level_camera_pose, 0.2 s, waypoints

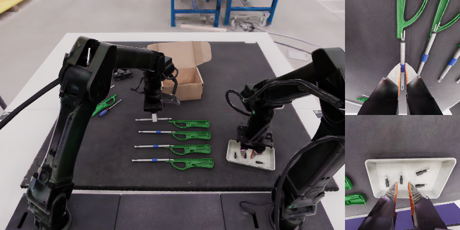R 244 592 442, 0 100 -1, 97 -1 -24, 24. L -71 586 608, 0 100 -1, 4 -1 -100, 9. Camera 623, 0 69 73, 100 1 0
R561648361500600499597499476024 L482646402500600499504499400009

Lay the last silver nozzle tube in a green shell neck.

R561648361500600499597499476023 L485648403500600499498499400000
